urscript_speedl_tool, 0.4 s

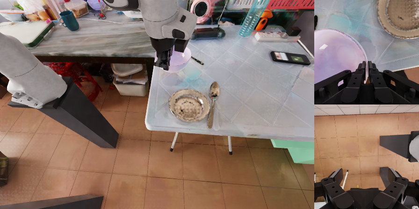R -212 142 -167, -5 100 2, -99 -5 11, 85. L 25 323 385, 12 98 18, -41 21 -89, 5. Camera 441, -3 84 54, 100 3 0

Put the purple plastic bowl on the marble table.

speedl(in_tool([0.000, 0.000, 0.000, 0.00, 0.00, 0.00]), a=5) # right
rq_move(0) # right
speedl(in_tool([-0.090, -0.118, 0.029, 0.01, -0.12, -0.53]), a=5) # left
rq_move(255) # left
